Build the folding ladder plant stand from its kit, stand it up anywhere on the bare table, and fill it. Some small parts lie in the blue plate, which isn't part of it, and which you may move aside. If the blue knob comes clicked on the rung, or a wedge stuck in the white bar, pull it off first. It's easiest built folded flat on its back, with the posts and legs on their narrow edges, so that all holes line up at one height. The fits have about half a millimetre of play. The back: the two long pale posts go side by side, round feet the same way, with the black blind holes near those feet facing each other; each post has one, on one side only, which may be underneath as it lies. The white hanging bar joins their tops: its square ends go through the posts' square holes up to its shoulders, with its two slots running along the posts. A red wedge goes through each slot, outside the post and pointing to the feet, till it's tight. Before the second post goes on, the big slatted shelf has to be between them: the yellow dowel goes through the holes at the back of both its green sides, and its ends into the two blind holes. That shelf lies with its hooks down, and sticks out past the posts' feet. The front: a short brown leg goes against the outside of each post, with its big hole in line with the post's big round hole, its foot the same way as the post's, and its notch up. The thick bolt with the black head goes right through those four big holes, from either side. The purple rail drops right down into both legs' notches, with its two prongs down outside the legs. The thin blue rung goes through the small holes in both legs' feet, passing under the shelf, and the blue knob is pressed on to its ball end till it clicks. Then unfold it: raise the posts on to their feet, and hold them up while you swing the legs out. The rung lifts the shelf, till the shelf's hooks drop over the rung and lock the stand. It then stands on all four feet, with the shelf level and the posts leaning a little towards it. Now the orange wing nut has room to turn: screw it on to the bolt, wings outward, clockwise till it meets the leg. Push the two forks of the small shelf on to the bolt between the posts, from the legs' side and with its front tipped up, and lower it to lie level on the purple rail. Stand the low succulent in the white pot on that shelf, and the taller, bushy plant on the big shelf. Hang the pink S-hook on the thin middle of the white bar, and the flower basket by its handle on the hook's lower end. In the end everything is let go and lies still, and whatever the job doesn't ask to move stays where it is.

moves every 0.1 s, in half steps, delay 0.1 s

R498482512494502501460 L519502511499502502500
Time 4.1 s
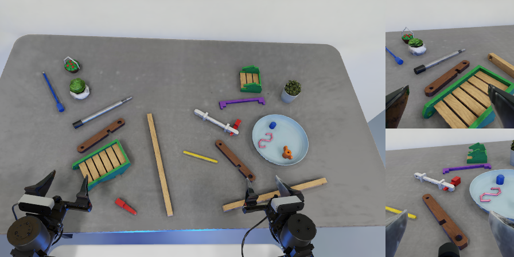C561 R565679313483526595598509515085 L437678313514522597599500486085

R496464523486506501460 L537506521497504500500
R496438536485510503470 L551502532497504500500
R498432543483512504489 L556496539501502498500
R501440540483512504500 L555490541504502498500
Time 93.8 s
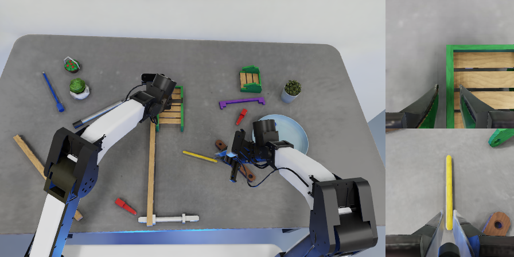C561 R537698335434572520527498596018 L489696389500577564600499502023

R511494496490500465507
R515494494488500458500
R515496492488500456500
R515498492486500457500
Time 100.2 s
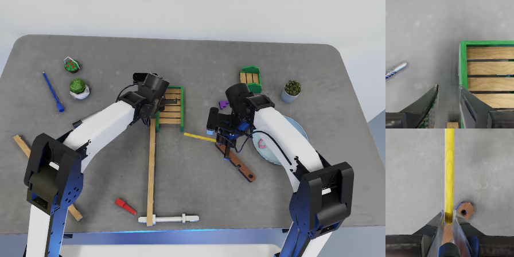C561 R538687346474596509517496598008 L483687381499577564600499502023

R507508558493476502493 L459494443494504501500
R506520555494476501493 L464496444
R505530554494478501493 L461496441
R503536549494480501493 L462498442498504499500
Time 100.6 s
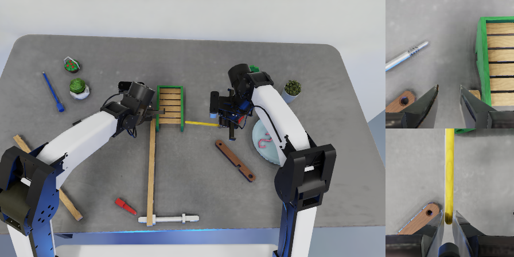C561 R540687359473596505503496600008 L474686369499579562600500501023

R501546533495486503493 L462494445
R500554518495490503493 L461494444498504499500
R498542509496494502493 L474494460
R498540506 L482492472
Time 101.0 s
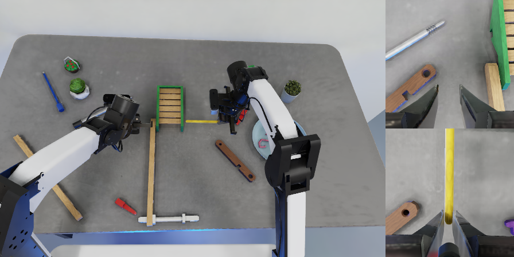C561 R541694365473596500495498600008 L467686359500580560600500500023

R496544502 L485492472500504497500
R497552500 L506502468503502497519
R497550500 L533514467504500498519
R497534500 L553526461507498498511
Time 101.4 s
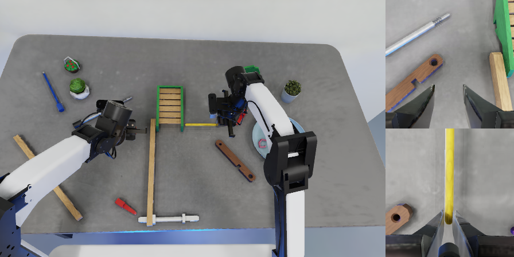C561 R541700365473596500494498600008 L465686353501580561600500499035

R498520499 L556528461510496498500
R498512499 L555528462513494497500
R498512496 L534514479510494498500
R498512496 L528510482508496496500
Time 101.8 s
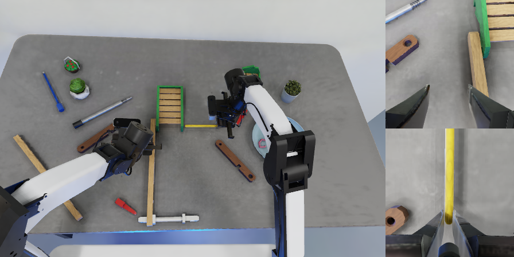C561 R541702366473596501494497600008 L476692346501577564600500499041

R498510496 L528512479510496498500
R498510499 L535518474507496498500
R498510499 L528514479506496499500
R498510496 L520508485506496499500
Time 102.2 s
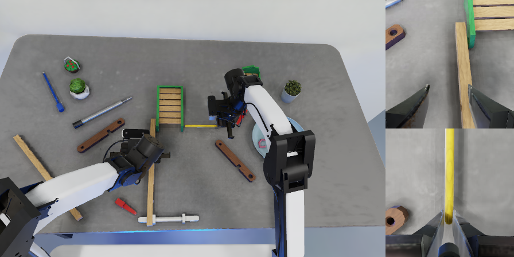C561 R541702366473596501494497600008 L481695342500574567600500500041

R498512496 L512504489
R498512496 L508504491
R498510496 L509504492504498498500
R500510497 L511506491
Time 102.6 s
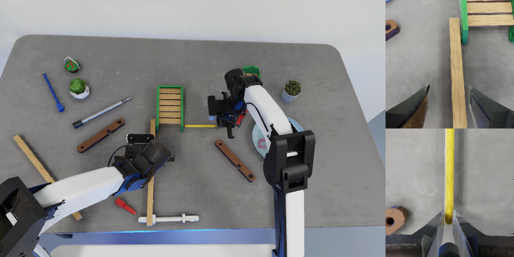C561 R541703366473596501494497600008 L484696340500573568600500501041

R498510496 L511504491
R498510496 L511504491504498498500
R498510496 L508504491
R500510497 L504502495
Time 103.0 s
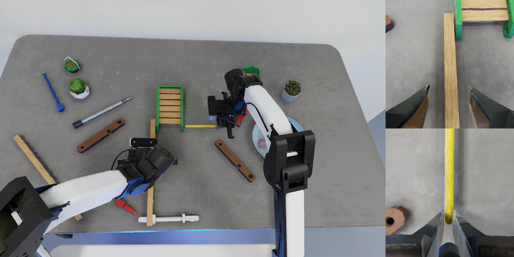C561 R541703366473596501494497600008 L486697338500572569600499501041

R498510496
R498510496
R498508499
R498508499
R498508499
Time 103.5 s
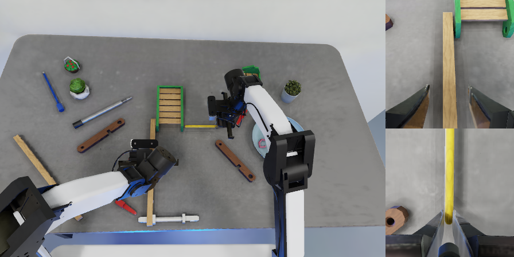C561 R541703366473596501494498600008 L487698338500572569600499501041

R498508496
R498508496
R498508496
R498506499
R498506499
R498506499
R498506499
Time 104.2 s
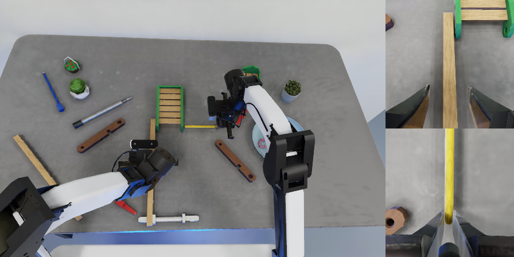C561 R541703365472596500494498600008 L487698338500572570600499502041

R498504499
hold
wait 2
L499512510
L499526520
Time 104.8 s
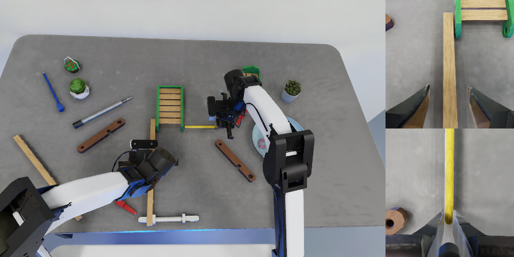C561 R540704365472596500494498600008 L487698338500572570600499502041

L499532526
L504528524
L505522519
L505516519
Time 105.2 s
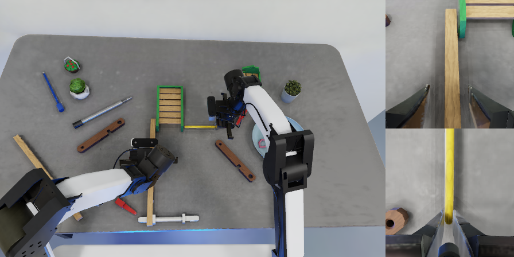C561 R540704365472596500494499600008 L486703342499572570600499503041

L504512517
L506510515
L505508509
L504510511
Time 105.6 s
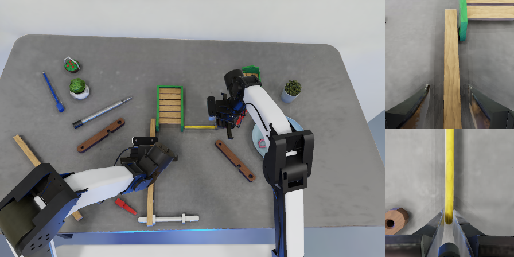C561 R540704365472596500494499600008 L486705344499571570600499503041

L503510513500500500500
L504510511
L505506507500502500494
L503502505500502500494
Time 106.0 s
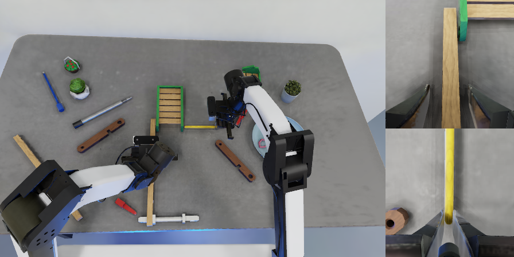C561 R540704365472596500494499600008 L486707346499571570600499503040

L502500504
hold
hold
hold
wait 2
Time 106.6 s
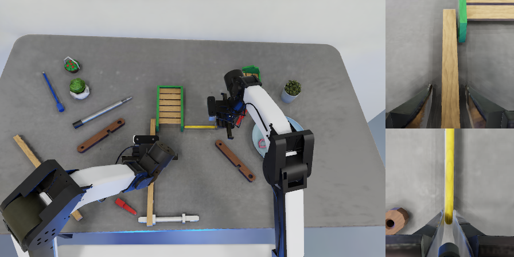C561 R540704365472596500494499600008 L486707346499571570600499503036

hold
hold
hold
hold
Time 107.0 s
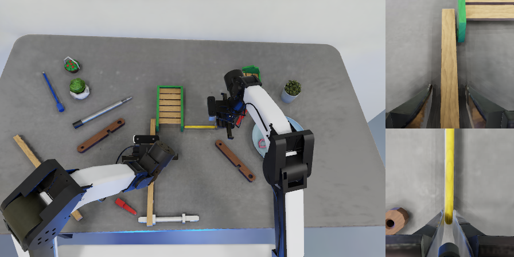C561 R540704365472596500494499600008 L487707346499571570600499502036

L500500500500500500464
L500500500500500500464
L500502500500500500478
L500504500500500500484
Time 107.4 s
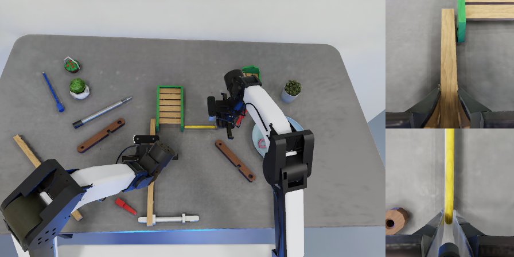C561 R540704365472596500494499600008 L487707346499572570600499502016

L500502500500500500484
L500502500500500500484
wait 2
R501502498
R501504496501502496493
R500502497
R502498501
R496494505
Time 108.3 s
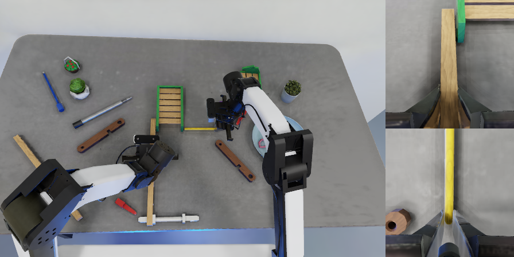C561 R540705364473596498494500600008 L487707347499571570600499502016

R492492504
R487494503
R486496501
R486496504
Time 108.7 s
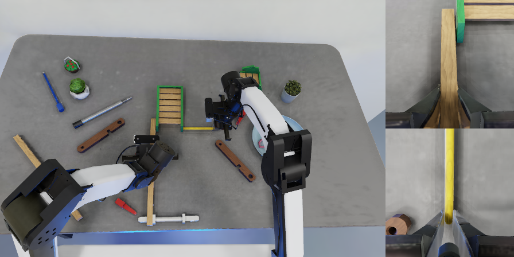C561 R539705364473596499494499600008 L487707347499571570600499502016

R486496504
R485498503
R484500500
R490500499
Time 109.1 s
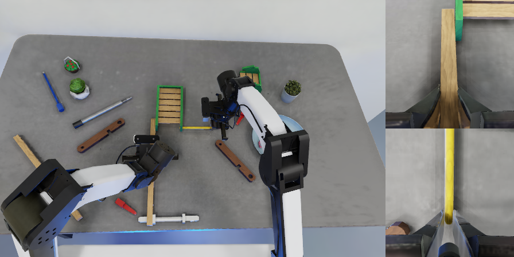C561 R536704365473596500494499600008 L487707347499571570600499502016

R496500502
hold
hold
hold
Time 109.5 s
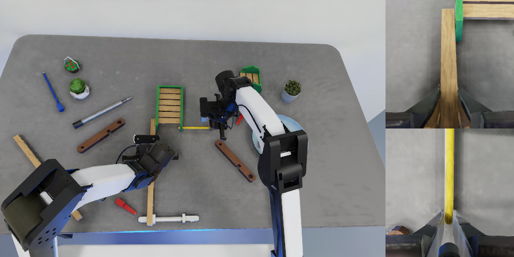C561 R535704365473596500494499600008 L487707347499571570600499502016

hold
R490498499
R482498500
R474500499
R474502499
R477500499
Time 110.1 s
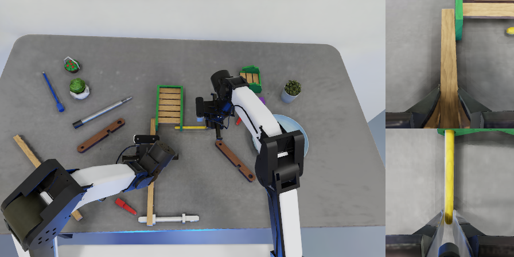C561 R531704365474596500494498600008 L487707347499571570600499502016

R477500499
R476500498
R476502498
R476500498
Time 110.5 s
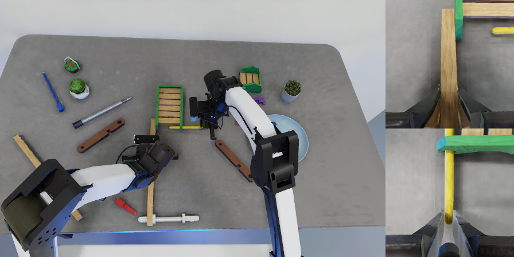C561 R527704365474596500494498600008 L487707347499571570600499502016

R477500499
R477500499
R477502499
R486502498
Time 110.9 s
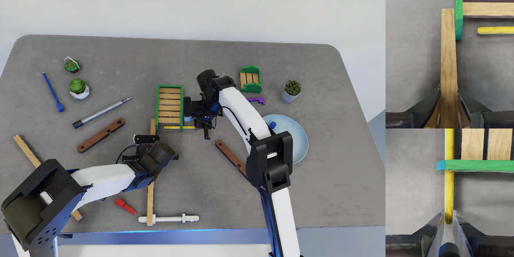C561 R522704364474596500494498600008 L487707347499571570600499502016

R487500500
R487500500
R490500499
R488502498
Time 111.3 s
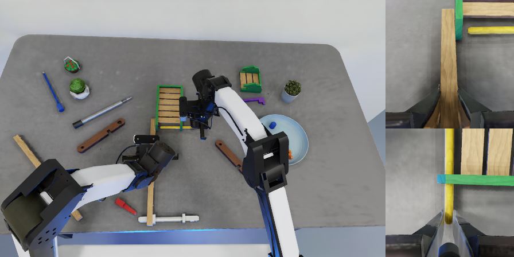C561 R519704364474596500494498600008 L487707347499571570600499502016

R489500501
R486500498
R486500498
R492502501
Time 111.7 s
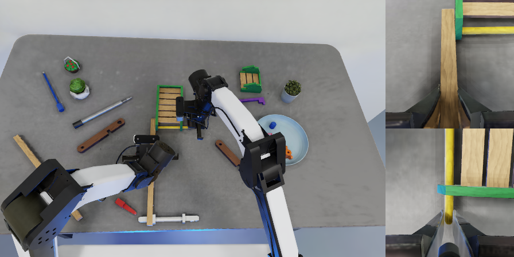C561 R517704364474597500495498600008 L487707347499571570600499502016

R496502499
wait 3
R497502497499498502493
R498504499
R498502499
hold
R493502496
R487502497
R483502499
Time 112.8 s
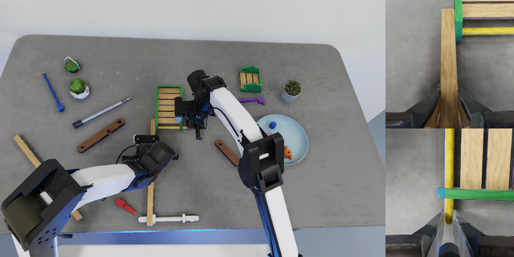C561 R516704364474597500495498600008 L487707347499571570600499502016

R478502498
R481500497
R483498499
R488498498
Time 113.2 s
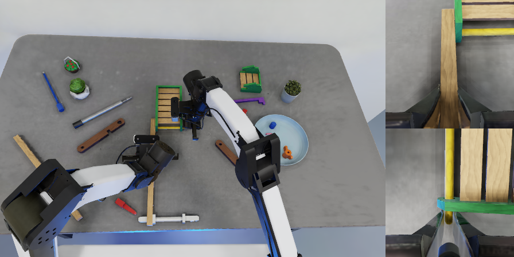C561 R513705364474597500494498600008 L487707347499571570600499502016

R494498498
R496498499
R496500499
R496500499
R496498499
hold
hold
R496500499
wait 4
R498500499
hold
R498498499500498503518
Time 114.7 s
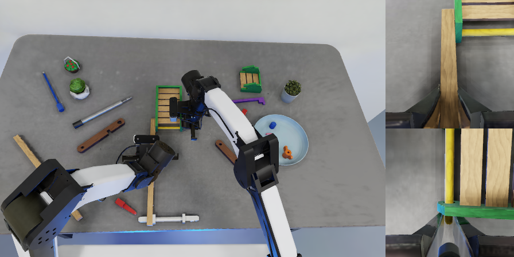C561 R512705364474597500494499600008 L487707347499571570600499502016

R498498499500498503518
R497496500502498501514
R499492504
R499492504
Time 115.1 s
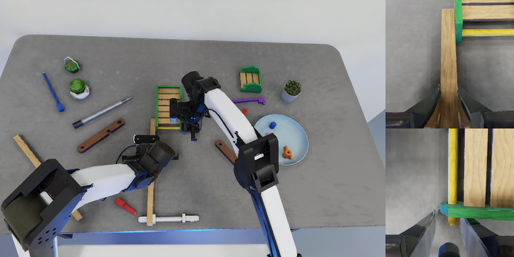C561 R512706363474597499494500600025 L487707347499571570600499502016

R499492504
R499492504
R499492504 L500500500500500500530
R499492504 L500500500500500500530
R499492504 L501484490501498498524
R501492506 L499470476501498498506
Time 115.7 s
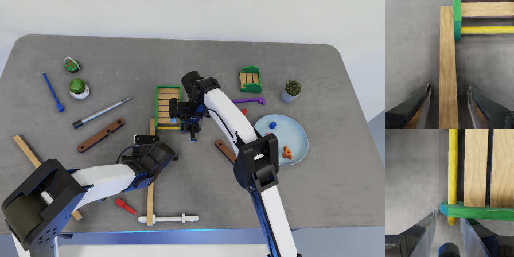C561 R512706363474597499494500600025 L487708346499572569600499502042

R499494504 L503456469
R500494503 L506444471507498498500
R500496503 L505442473507498498500
R502496501 L503444471506498499500
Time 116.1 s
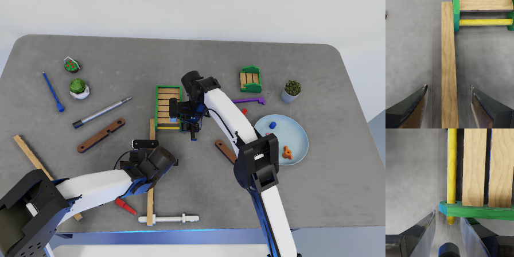C561 R512705364474596499494499600025 L487702339499573568600500501045

R502496501 L479452475500492497500
R502496501 L458462475495486493500
L437476481489480491500
L431486486483480489500
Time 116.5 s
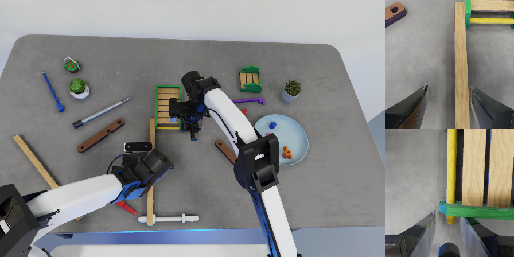C561 R512705364473596499494499600025 L481696333497576565600499507045

L438488490485482490500
L441488490486482488500
L437490489486480488500
L438488493488482490500
